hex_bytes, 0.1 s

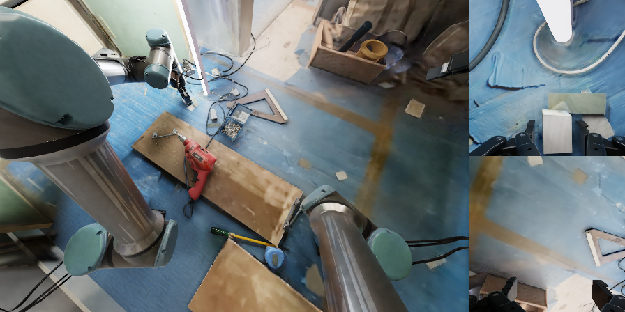R 451 233 256, -2 89 46, -100 -5 4, 87. L -267 635 545, 0 100 -1, 52 -1 -85, 52. Camera 646, -1 95 33, 100 1 0

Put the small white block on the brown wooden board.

8008008008008008000048008007E48058027EB693
